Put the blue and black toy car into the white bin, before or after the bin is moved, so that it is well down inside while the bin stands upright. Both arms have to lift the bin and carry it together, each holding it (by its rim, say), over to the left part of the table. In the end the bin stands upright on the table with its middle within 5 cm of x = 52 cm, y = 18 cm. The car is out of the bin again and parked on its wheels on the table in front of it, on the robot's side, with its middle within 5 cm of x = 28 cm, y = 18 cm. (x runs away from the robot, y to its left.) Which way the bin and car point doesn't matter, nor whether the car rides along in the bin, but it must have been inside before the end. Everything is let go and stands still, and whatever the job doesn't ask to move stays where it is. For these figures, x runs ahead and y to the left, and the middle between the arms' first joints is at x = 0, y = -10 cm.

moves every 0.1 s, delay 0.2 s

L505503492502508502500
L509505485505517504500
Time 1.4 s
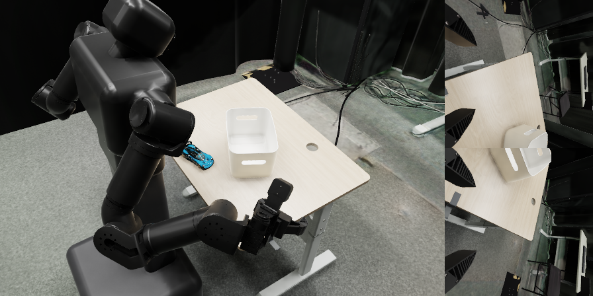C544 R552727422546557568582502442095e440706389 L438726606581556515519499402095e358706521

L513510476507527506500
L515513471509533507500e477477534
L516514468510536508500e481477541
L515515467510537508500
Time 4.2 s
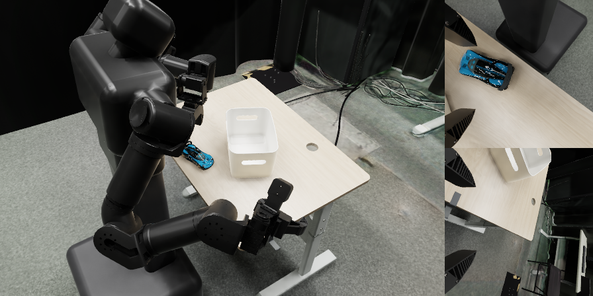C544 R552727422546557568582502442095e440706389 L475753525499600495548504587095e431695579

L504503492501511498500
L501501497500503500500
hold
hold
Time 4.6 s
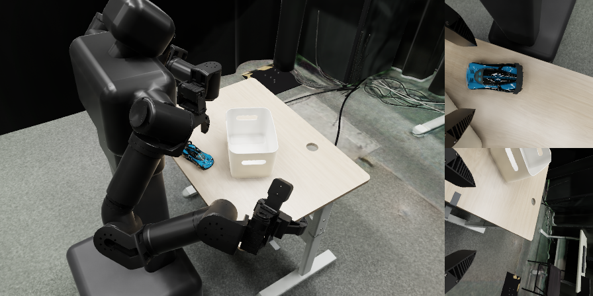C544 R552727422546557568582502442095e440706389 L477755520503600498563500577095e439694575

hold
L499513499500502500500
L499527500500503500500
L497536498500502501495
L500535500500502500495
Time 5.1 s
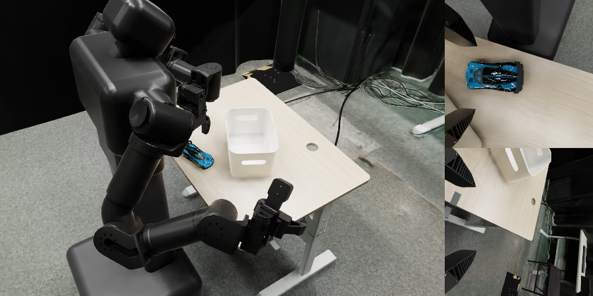C544 R552727422546557568582502442095e440706389 L477760520502600498565500576095e439695574

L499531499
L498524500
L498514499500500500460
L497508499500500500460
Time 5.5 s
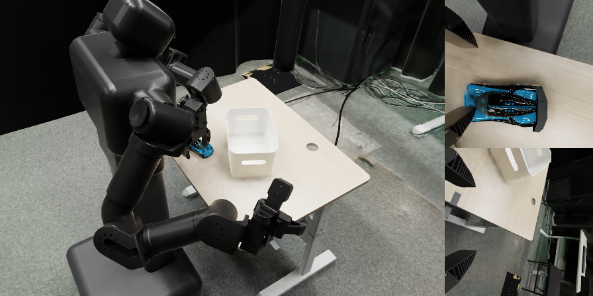C544 R552727422546557568582502442095e440706389 L478772521503600498566500575091e439697573

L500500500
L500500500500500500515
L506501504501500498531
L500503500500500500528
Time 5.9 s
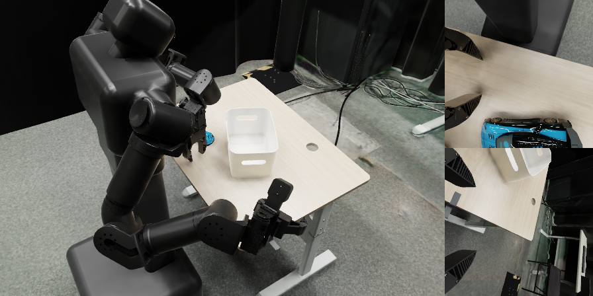C544 R552727422546557568582502442095e440706389 L478772521504600498566499575059e438697573

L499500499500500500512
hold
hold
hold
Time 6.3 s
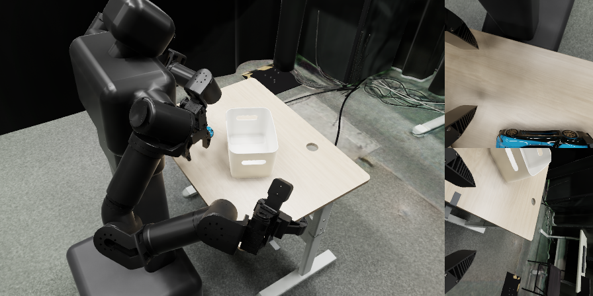C544 R552727422546557568582502442095e440706389 L478773521504600498566499575088e438697573

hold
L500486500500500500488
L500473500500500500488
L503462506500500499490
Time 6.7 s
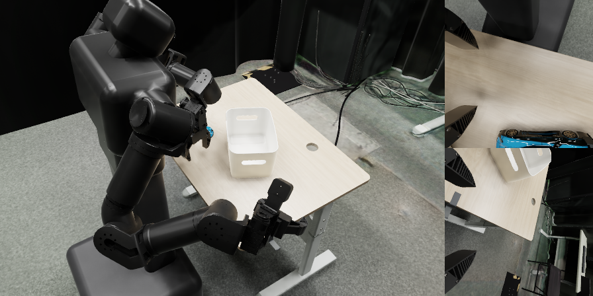C544 R552727422546557568582502442095e440706389 L477771520503600497566500575087e439694575

L502457510e515454524
L502468525501499499500e503459527
L501481540502499499500
L498493555501497500508
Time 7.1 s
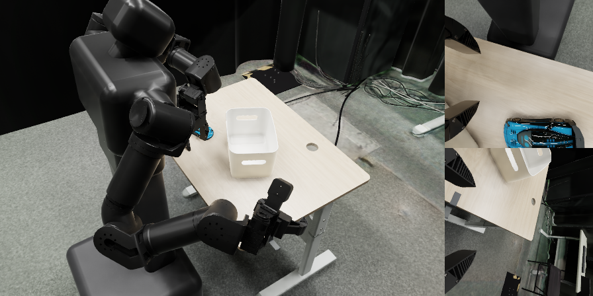C544 R552727422546557568582502442095e440706389 L478756524503600496566500575077e440684582

L499497561500496500508
L497499562500495501511e467471526
L499496560501496500507
L500497546501498499506
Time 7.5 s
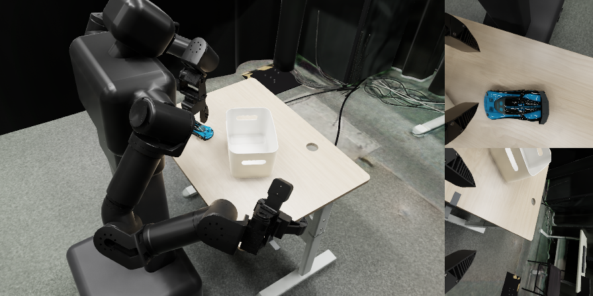C544 R552727422546557568582502442095e440706389 L476755547502600497562501579084e430676591

L498498532500498500500
L499498514e493485506
L500499505e499488504
hold
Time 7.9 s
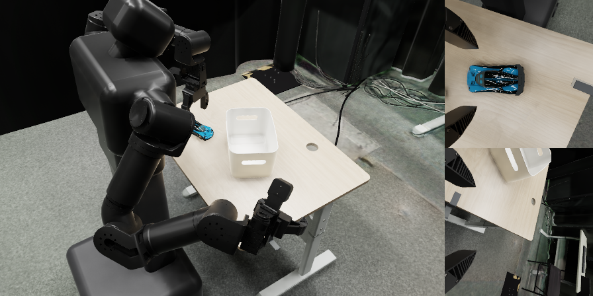C544 R552727422546557568582502442095e440706389 L476755561502600497559501580090e422669596

hold
hold
hold
L500512501
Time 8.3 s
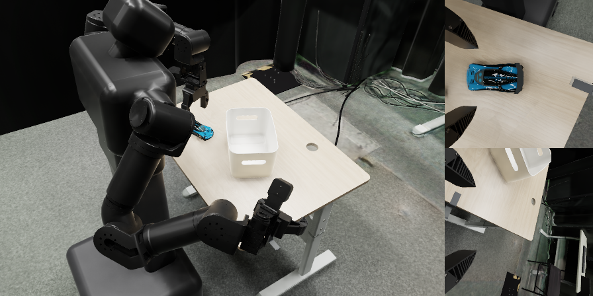C544 R552727422546557568582502442095e440706389 L476755561502600497560501580090e422668597

L499525501
L495531499
L495529497e504501499
L497525497e506498499
L499521501
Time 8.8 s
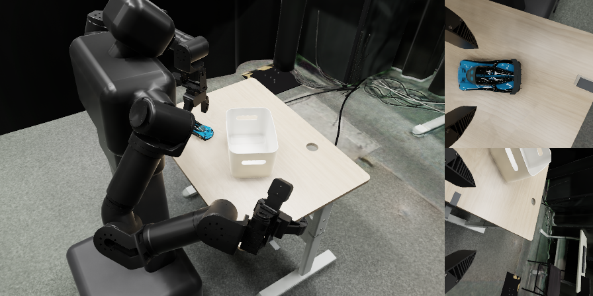C544 R552727422546557568582502442095e440706389 L476765561503600497559501581090e422670596

L500520501
L499520498
L497514498500500500460
L498507498500501500460e504496500
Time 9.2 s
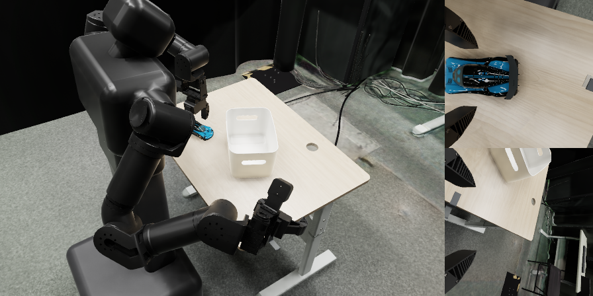C544 R552727422546557568582502442095e440706389 L476773562503600498559500581090e424670596

L499503499500501500460e505494501
L500500501501500500460
L500500500500500500460
L500500500500500500460
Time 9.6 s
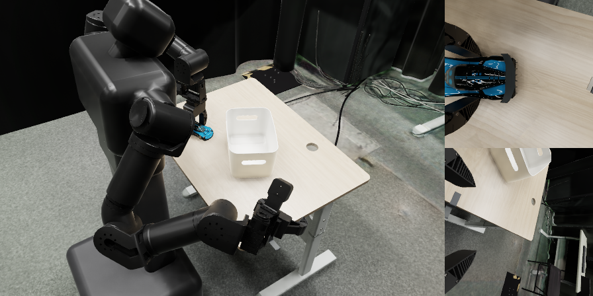C544 R552727422546557568582502442095e440706389 L475774561503600498559500580066e424670595

L501500500500500500460
L500486500500492500490
L500471500500485500490
L503452501500475500490
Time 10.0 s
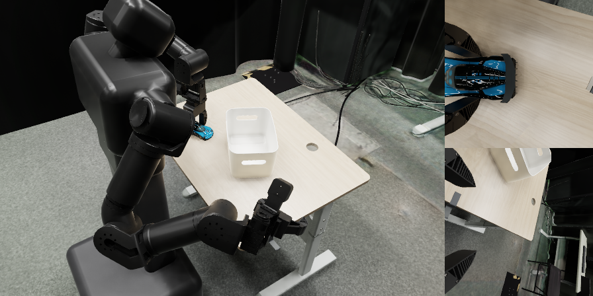C544 R552727422546557568582502442095e440706389 L475773561502600498556501583066e424669596

L503441502500468500490
L507435502500463499490e484472510
L510432502501460499490e480470510
L514440497501459500490e485477507
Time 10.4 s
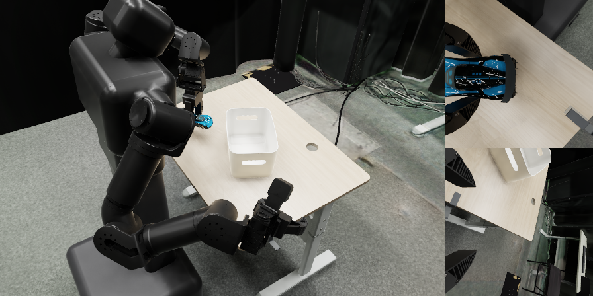C544 R552727422546557568582502442095e440706389 L476750560503600498515501599066e419664598

L518451492501461500490
L524465485500465500490
L529474480500467500490
L536482474500467499490
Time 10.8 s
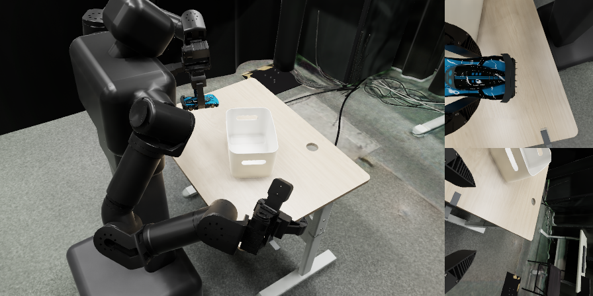C544 R552727422546557568582502442095e440706389 L483734557503600501466500594066e418658599

L540488470500467499490
L543496466500466500490e543517485
L545500464499466500490e550519479
L547503463499467499490
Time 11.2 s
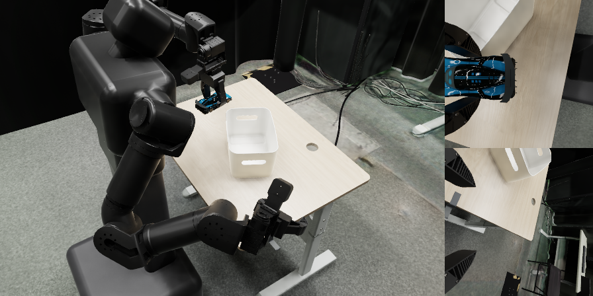C544 R552727422546557568582502442095e440706389 L499728547502600504424499566066e430660595

L548503466500466500490
L547503465499467500490
L547503466499468500490
L537502474500476500490e542494462
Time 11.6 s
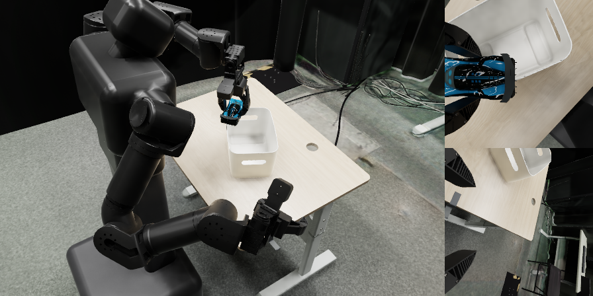C544 R552727422546557568582502442095e440706389 L521730531501600503401500516066e453665581

L527502481500483500490e530489470
L515499495501491499490
L506499499
hold
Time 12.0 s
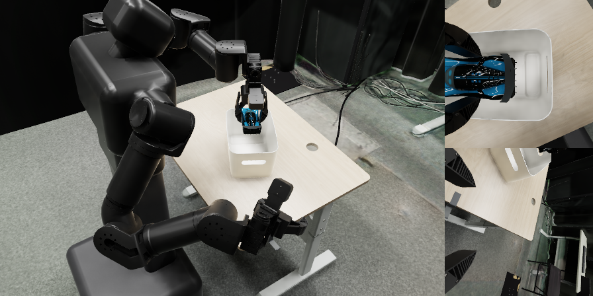C544 R552727422546557568582502442095e440706389 L530730524500600503400500496066e464665571

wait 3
L500514500
L499528499
L496547497
L496556496500500501490
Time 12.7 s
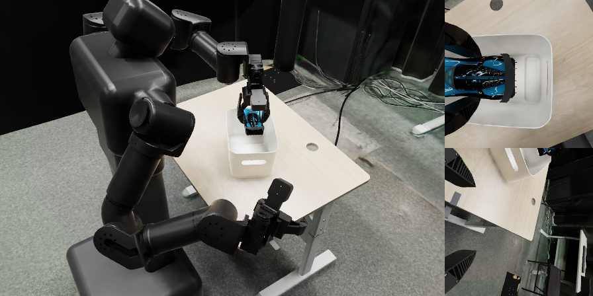C544 R552727422546557568582502442095e440706389 L531735525501600504400501495066e464668570

L495561497
L496560498
L497550498
L497540498
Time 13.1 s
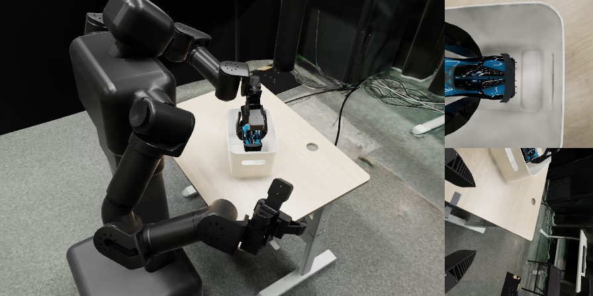C544 R552727422546557568582502442095e440706389 L531757524501600504400502495066e463678566

L498530498
L497525499
L498515498500500501518
L499507498500500501518
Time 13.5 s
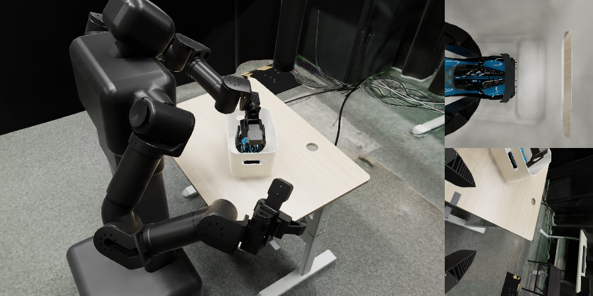C544 R552727422546557568582502442095e440706389 L530771524500600504400501494066e461684562

L500502498500500500516
L499502498500500500508
L499502498
L499501498
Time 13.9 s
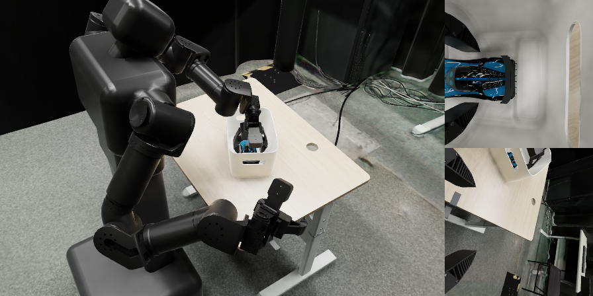C544 R552727422546557568582502442095e440706389 L530772524500600504400501494083e461685562

L499501499
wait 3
R495499515499497500500 L499486499
R491498531498494500500 L499471499
R484496552496489500489 L503450501500505498493
R480495564495487499489e508488479 L504438502500510498493
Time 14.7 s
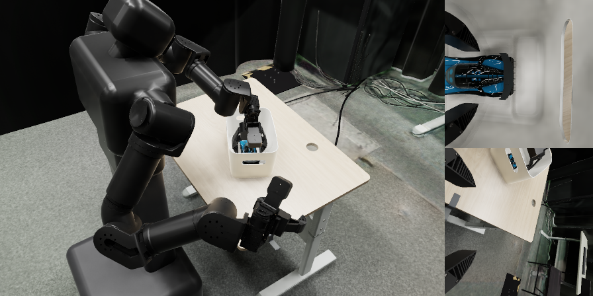C544 R549726430543558569585501447094e441705387 L529765523499600504400500496083e462681565

R477494571496485499484e516488475 L505432504501517496481
R473497570495484500489 L504432505502521495484
R473497570495485500487 L504446515503527495482
R471497571496485500491 L505460522503532495489
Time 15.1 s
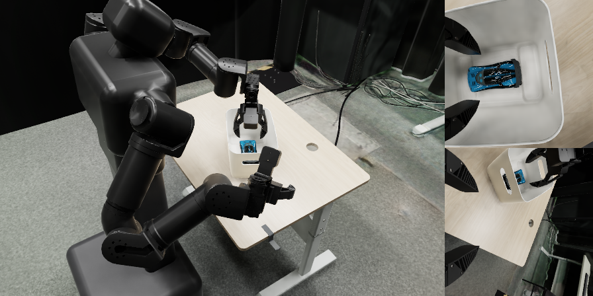C544 R542725453531563571592497462080e448703382 L529743524504600504401503516068e461671572

R468498570496484499487 L504476529503533495491
R467499568496484499491 L505484529503533494494e480486521
R463502566495484499488 L505492532503532494495e482490517
R461504565495484499491 L505496532503532495500
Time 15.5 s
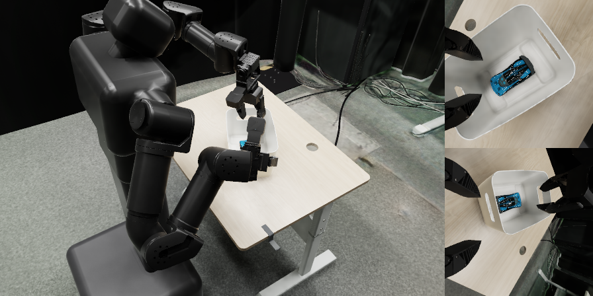C544 R530726480517568571598496481067e468706382 L531732532513599504422508562055e455660582

R458506560496484499488 L505498534504532495500
R457509556496485500492 L505499535504532495500
R464510541496488500492 L504500535503531495500
R473508529498491500495 L504499534503530496500e502494499
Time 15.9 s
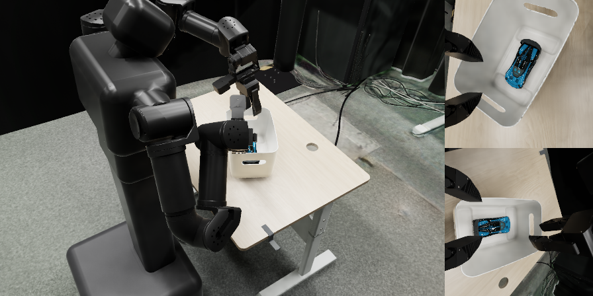C544 R513729505502573569600494503054e491710395 L533732545523597498467510594053e451656586

R487505513498496500500 L503499528503522497500e502498498
R495502504 L504498517501514498500
L502499506501507499500
L502497503
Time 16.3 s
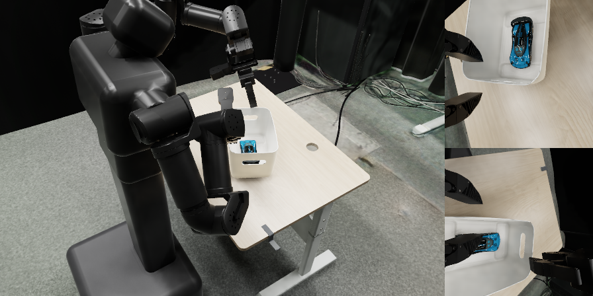C544 R508730511498573568599494510050e496711402 L533732554525597494495508600053e451653586

L501498500
L501498500
L502498501
L502498501
L501498500
L501499500
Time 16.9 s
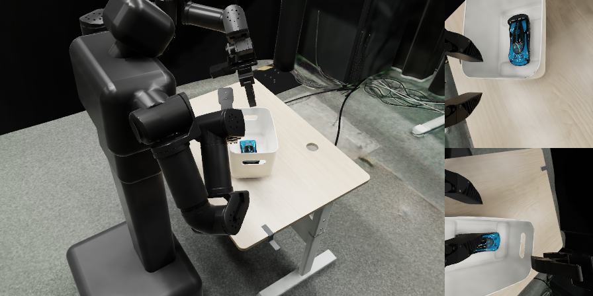C544 R508731510498573568599494510050e495711401 L533732555526596494496507600053e452653586

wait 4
R499510509510500501495 L499513500499500500491
R499520517519499502495 L498526499499501500491
R498534506512500503479 L496532499500500501478
R501536498503501502481 L497529498500500501482
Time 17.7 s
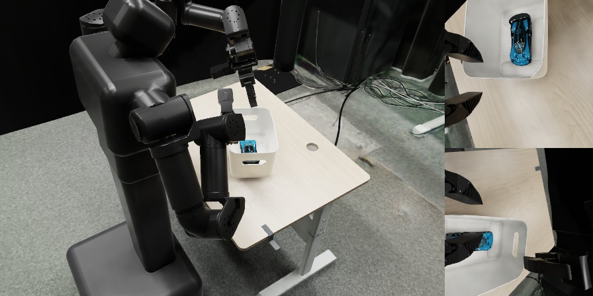C544 R507732515496563578599492511047e489711397 L534736555527596493497508600047e452655585

R501521498500501501460 L498519498500500500460
R501509499500501500466 L498510499500500501467
R500501500500500500477 L498504500500500501478
R501500500500500500495 L498503500
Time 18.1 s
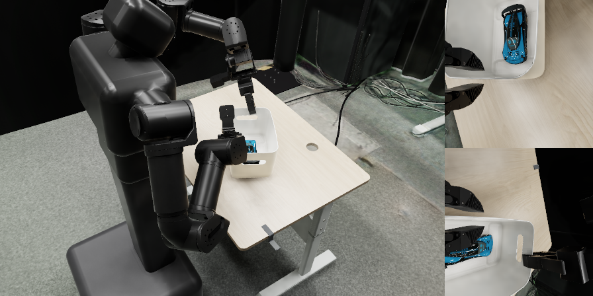C544 R508742515496560580599494509005e480711390 L534743555527596494497507600004e452659585

L498502499
L498502499
L498502499
L498502499
L498502499
L498502499
R500491500 L498494499
R500483500 L498485499
R501472501 L499474500
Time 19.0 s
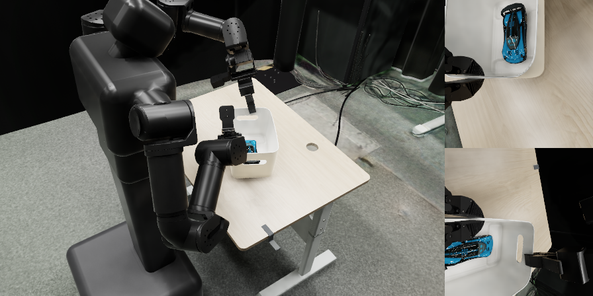C544 R507741514496561579599495509004e481711391 L533742555526596494497507600004e452657585

R503466502 L501467500
R503467502 L501468500
R503471502 L501472500
R502482501 L501484500
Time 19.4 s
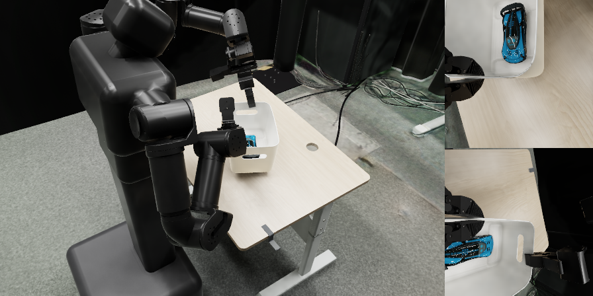C544 R507731514496561579599495509004e483712393 L533733555525597494497507600004e452654585

R502491501 L501493500
R501496501 L499498500
R501496501
R501496501
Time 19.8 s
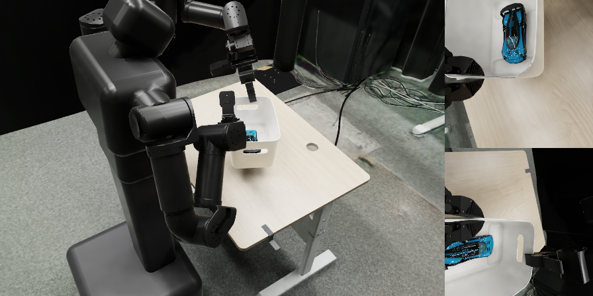C544 R508727515496561579599495509004e486712396 L533729555526596494497507600004e451652586

R501497501
R501497501
R501498501
R501498501
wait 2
R498499513500497499497 L493500514500497500497
R495499525500495499497 L487500528500495500497
R493500538500492500497 L481501543500492500497
R491501545500490500497 L477501551500490500497
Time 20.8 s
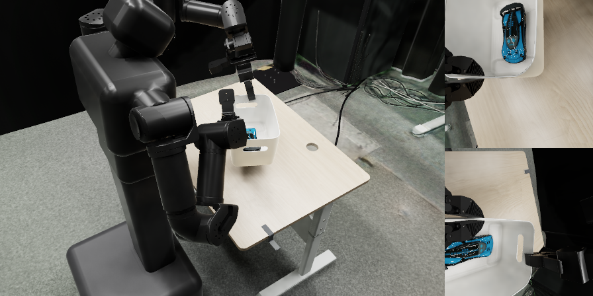C544 R507727519494561579599494513004e489713401 L531728560526596495493507599004e447651589

R491500549500489500497 L475501555500489500497
R491501549500489500497 L475501555500489500497e468507514
R491501550500489500497 L475501555500490500497e470508512
R491502549499489500497 L474502554499489500497
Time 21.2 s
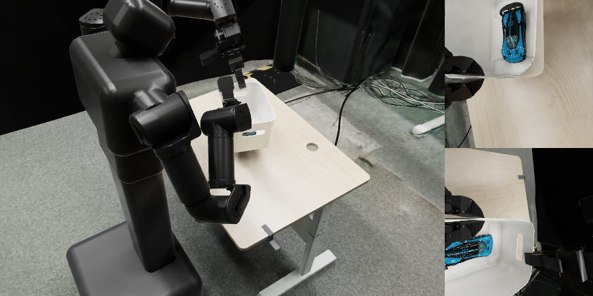C544 R503726538482560578596494527004e499713417 L521728582527596499479507598004e435652595

R492502549499489500497 L474502554499489500497
R493502550500489500497 L475502554500489500497
R493502550500489500497 L475501553500489500497
R493501550500489499497 L475501553500489500497
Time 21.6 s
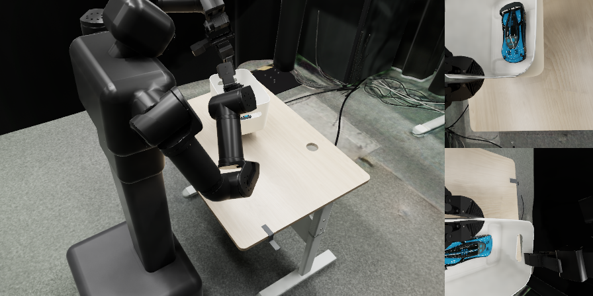C544 R499727560469560573590494543004e507709438 L509728607527596503463507593004e424652599

R494501549499490499497 L476501552500489500497
R494502549499490500497e512472546 L476502551500489500497
R496513538500492500497e509477534 L481512540500491500497
R499522527500495499497 L488521528500494500497
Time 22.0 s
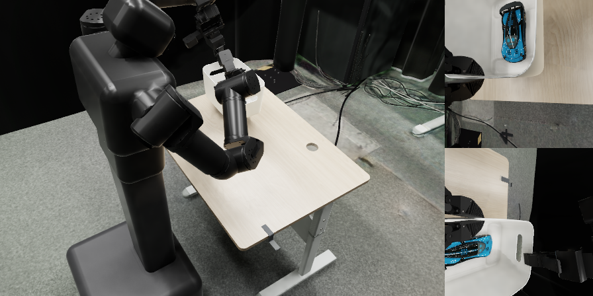C544 R496727578459560569584494554004e510704452 L500729625526596507451507587004e420652600

R499529513 L493528514500497501497
R500529505 L496528505
R501527500e503498499 L499526500
R500525499e505496499 L499524499
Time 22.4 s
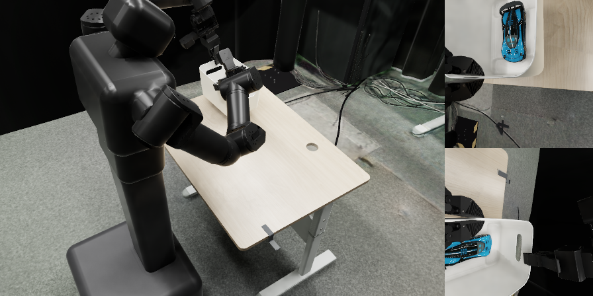C544 R495736586457560567581493558004e511699460 L497738633526596509447507584004e419654600

R502517498499499500531 L501516498499500500531
R501510498499499500531 L500509499499500500531
R500507497498500500526 L501503501500500500526
R499509496497500501511 L500501504501499500511
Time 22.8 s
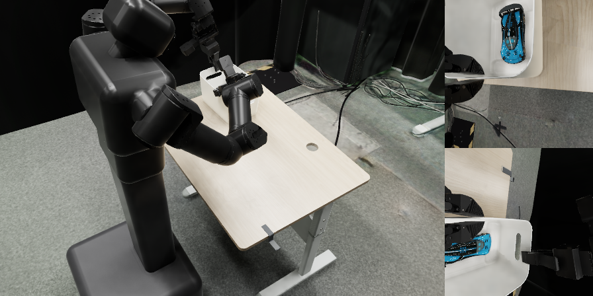C544 R496740586457559568581492559023e511699460 L497743631526596507447508585024e420656599

R498508496 L501501503
R498508496 L501501503
R498509495 L501500504
R499507496 L500500503
